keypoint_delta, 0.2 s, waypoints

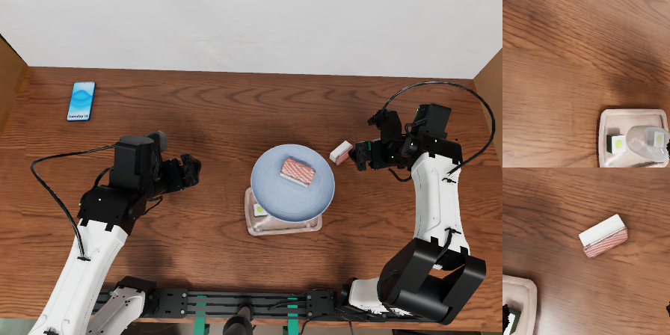R 312 723 362, -21 85 48, 96 10 25, 94. L -158 682 290, 31 75 58, 90 -43 7, 95. Camera 919, 1 92 40, 100 -1 0

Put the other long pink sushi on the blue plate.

R533547504472485474457483534 L500500500504498500496502500
